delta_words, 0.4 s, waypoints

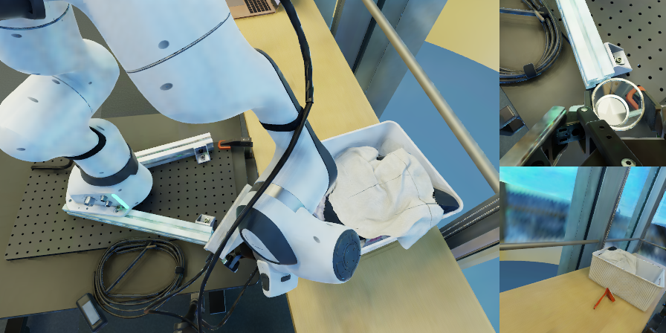R -53 656 218, -54 77 34, 51 -3 86, 49. Camera 788, 0 85 52, 100 0 0

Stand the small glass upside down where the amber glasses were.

R right 32 up 78 away 133 tipaway 6 ccw 21 tipright 2 close 41
